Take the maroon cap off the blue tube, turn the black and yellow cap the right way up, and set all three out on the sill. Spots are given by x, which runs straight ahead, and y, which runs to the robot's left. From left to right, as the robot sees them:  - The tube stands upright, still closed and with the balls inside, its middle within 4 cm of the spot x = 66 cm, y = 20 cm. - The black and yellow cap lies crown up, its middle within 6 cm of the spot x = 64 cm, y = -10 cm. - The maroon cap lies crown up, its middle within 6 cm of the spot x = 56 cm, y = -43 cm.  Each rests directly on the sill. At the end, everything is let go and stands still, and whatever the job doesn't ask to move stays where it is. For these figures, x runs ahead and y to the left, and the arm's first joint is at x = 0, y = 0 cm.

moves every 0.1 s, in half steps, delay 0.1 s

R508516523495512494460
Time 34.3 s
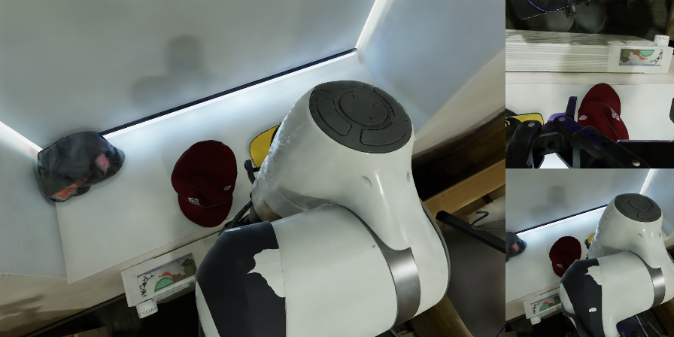C566 R501624277483599496411483457088e549564166

R516532549493524487460
R532558592488546477460
R545576627485560467460
R556590652485570461470
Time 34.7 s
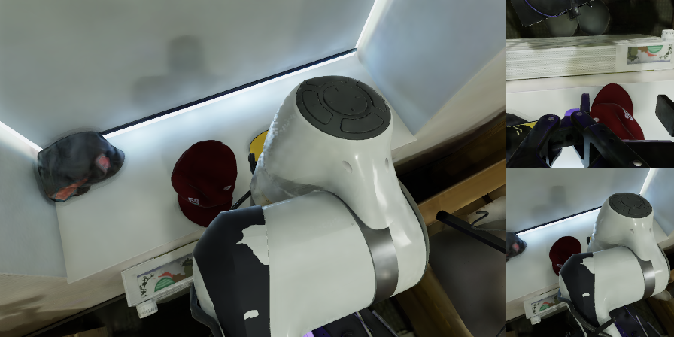C566 R504630284489599495404488473057e544560173

R559598665484576459480
R559604671488578457489
R559604671492578457500
R557606670498576456500
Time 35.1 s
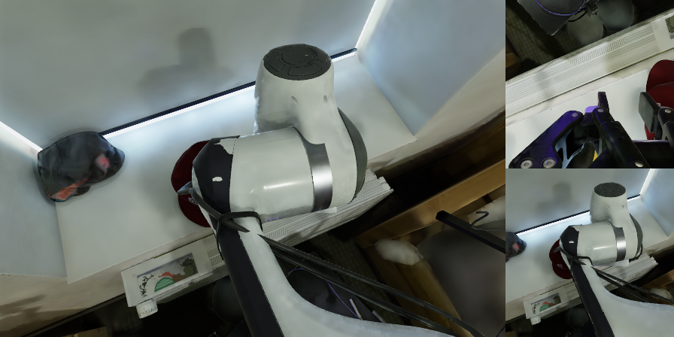C566 R512645305504599490401505511036e531553196

R557606668502576458500
R559608663506576459500
R558610659508576459500
R562616657513576461500
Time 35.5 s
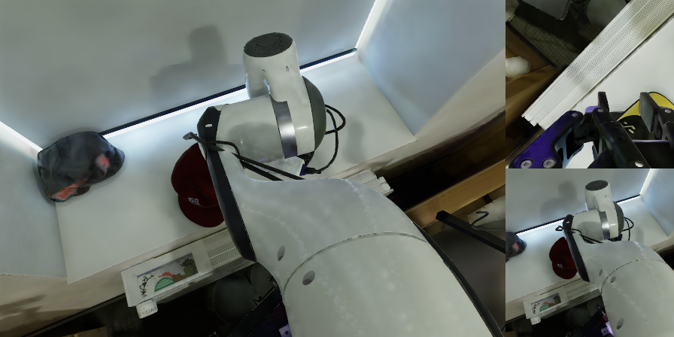C566 R519660323517598487412521543036e520555219

R562620655517576460500
R563620641517574462500
R561618627517570462500
R553602600515562467500
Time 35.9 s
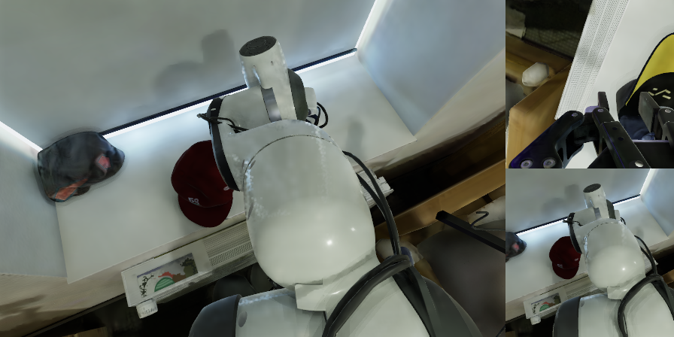C566 R528680343530594484444531577036e511567244

R545588576511554469500
R531552553508536479500
R517522537505520488500
R508498523503510494500
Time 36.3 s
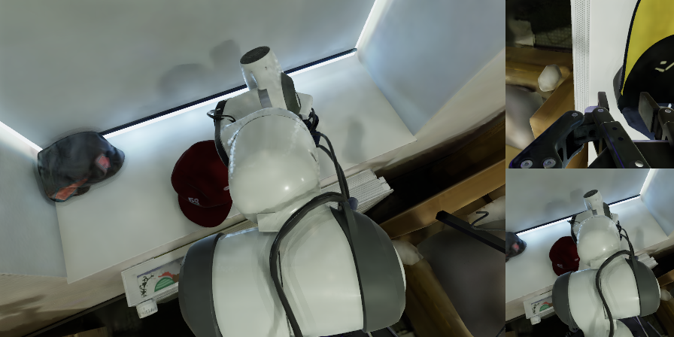C566 R533693351537591480465533587036e507577256

R503486514502506496500
R503484508
R502486504
R502492502
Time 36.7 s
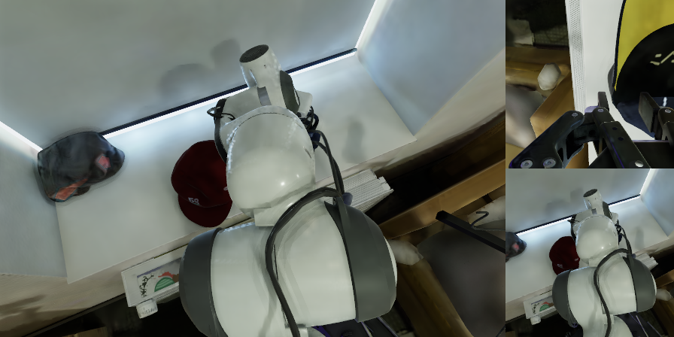C566 R533692353538591481467532589036e506579257

hold
hold
hold
hold
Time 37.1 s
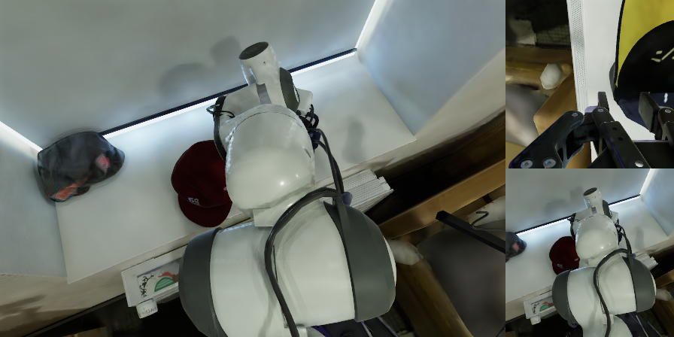C566 R533691353538590480468533589036e506579257

hold
hold
hold
hold
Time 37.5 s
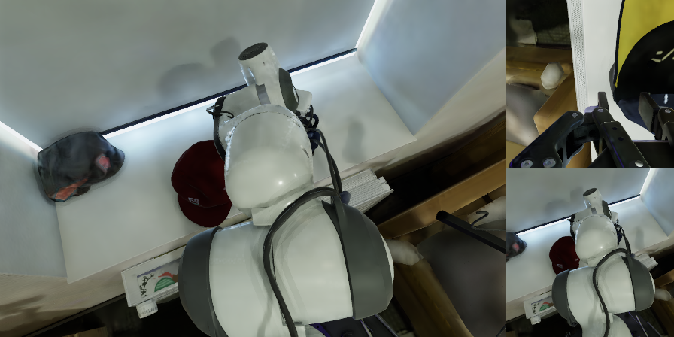C566 R534692353538590480468533589036e506580258

R508522499500502502500
R518548498500504502500
R528574494
R536594493
R534592493
R529582491
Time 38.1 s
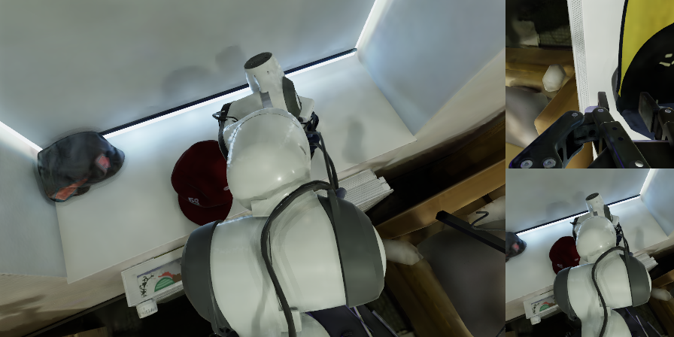C566 R537700351539589478470535589036e506583261

R520560494506500503500
R512540495506500503500
R504522498507500505500
R500512498505500506500
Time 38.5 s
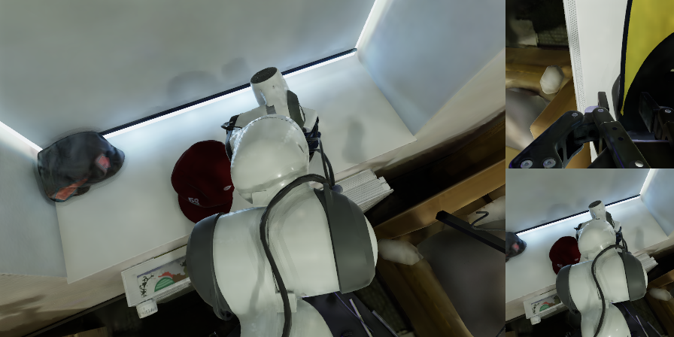C566 R541709350539589478470535589036e506586264

R500508500505500506500
R500506500505500506500
R500506500505500506500
R500506500505500506500
R500506498
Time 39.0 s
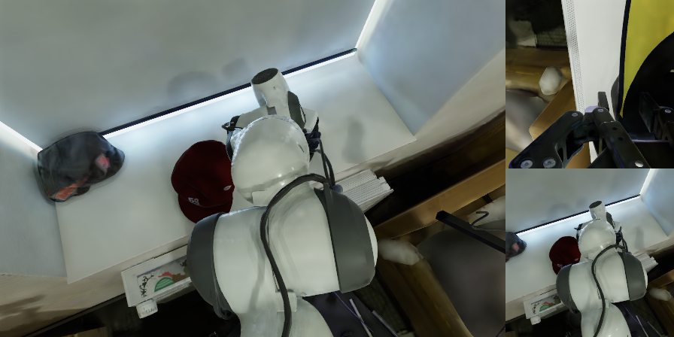C566 R541710351539590479470534589036e506586264

R498504496
R493500495
R492498495
R494494497
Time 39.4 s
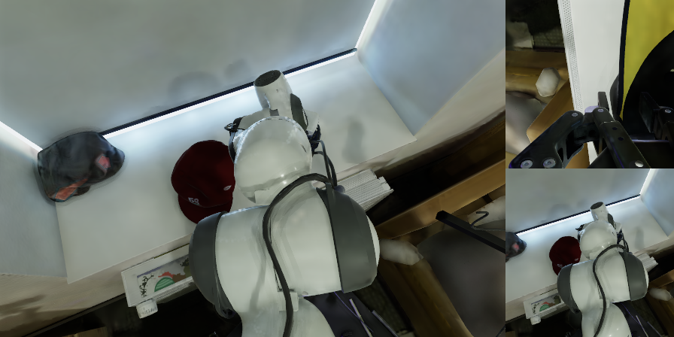C566 R541711350538590479470533590036e506586264

R496494496
R498494498
R500496498
hold
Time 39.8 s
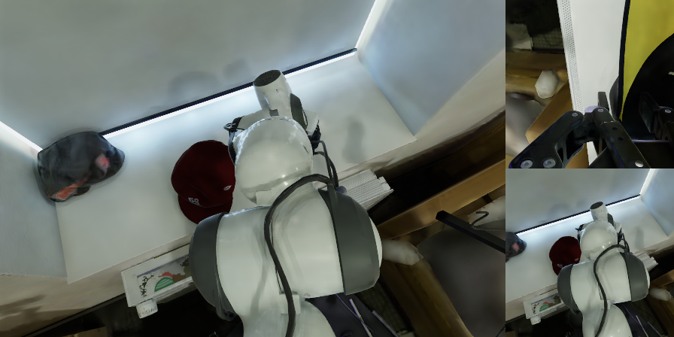C566 R541710350537591480470532590036e507586263

hold
hold
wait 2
R502500500500498498464
R502500500500500498464
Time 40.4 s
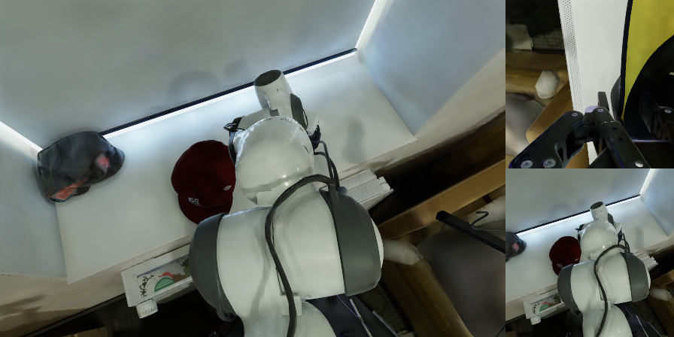C566 R541710350537591480469533589034e507585263

R502500502500500498466
R502500502500500498476
R502500502500500498485
R502500502500500498493
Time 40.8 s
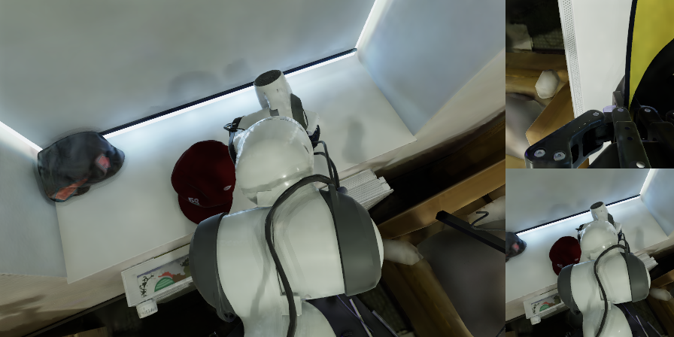C566 R541710350537591480469533589006e507585263

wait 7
R502484500
R502466500
R502466500
R500468498
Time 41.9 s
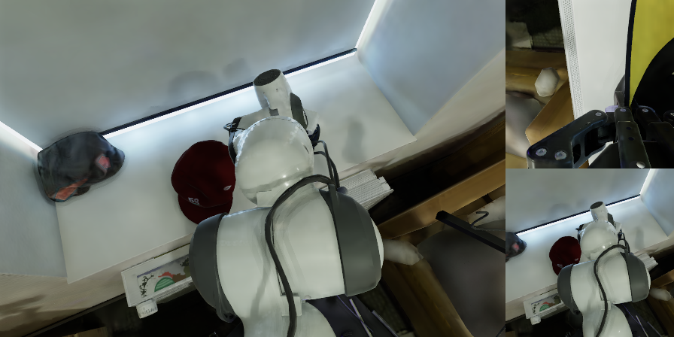C566 R541709351538590480469533589003e507585263

R498474496
R498478496
R498482496
R498484496
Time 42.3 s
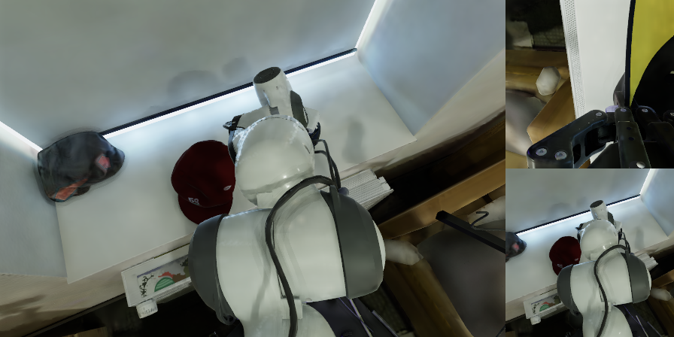C566 R541707350538590480469533589003e507584262

R498488498
R500494498
hold
hold
